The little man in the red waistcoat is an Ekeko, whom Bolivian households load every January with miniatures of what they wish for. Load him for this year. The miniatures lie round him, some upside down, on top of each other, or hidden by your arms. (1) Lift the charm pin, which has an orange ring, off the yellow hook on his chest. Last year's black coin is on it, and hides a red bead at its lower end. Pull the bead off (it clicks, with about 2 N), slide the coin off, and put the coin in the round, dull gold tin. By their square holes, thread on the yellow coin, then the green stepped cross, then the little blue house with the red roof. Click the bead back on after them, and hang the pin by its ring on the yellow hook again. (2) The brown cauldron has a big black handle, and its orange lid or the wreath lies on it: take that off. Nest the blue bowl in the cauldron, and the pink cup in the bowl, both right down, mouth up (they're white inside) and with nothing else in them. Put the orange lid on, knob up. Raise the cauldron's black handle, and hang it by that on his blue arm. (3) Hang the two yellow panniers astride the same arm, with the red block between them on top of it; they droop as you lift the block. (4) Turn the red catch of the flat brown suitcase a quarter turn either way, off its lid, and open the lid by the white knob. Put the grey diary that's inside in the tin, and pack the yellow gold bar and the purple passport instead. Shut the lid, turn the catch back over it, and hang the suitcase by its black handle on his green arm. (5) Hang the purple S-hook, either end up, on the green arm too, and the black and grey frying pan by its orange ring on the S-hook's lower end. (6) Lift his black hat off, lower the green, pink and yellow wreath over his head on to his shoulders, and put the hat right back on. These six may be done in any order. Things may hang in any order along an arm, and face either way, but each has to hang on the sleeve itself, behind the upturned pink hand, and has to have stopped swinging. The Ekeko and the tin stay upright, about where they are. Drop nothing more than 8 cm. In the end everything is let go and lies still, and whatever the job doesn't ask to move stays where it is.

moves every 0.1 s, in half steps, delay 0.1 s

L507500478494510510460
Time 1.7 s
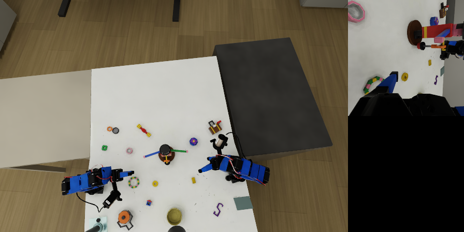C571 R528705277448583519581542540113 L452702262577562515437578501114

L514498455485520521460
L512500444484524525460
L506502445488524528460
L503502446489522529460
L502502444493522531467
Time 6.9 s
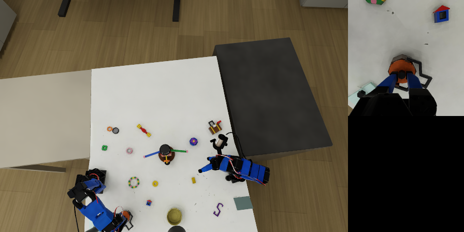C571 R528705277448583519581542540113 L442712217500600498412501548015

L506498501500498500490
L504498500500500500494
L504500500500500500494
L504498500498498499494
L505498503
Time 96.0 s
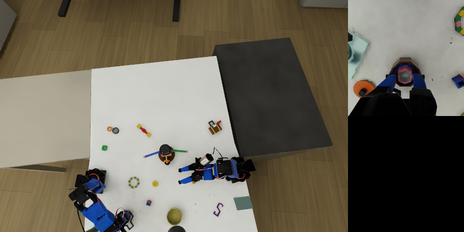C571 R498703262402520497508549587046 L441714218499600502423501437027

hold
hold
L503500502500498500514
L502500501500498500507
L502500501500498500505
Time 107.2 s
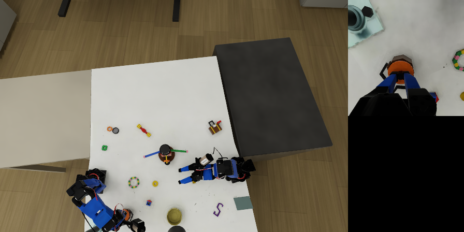C571 R498703262402520497508549587046 L442710221501600501469501405012

L500514500
L499510502
L499504502
hold
hold
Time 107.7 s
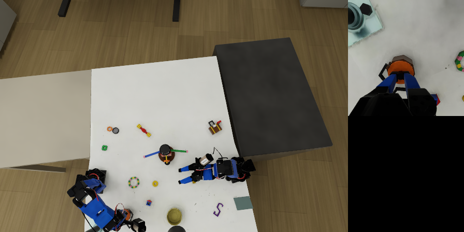C571 R498703262402520497508549587046 L442712221501600501469501405012

hold
L499502502500498500540
L500502500500498500540
L500500500500500500540
L500500500500500500525
L500498500500500500513
L501498498500500500505
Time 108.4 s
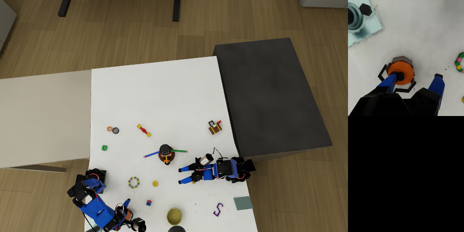C571 R498703262402520497508549587046 L442712221501600501470501405062

hold
hold
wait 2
L501478498498504499500
L501454498
L516464517489500488500
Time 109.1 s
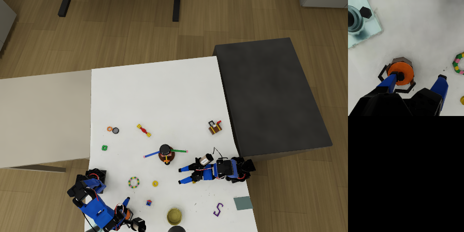C571 R498703262402520497508549587046 L441709222499600503470503405065

L530486540480496476500
L527496559480492471500
L521496565485492467500
L511498540492494479500
L508498533495494481500
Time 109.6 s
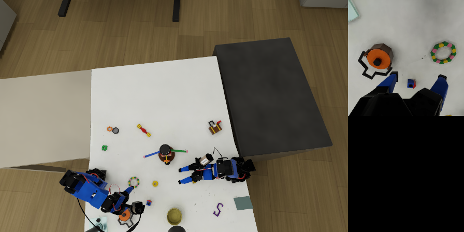C571 R498703262402520497508549587046 L447706233521597490475495403065

L508496540496494476500
L507496542497494475500
L503498521500498486500
L499500516499496490500
L499500521501498487500
